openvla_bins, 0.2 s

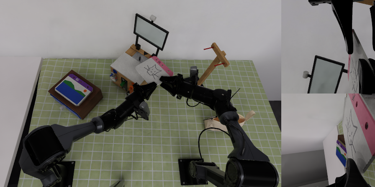R 97 -49 692, -83 -34 44, 19 56 81, 32. L 54 -32 683, 79 -58 20, 19 54 82, 4. Camera 851, 7 -44 -90

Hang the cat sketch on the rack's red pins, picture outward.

126 127 129 128 127 128 85 128 128 128 128 128 128 0
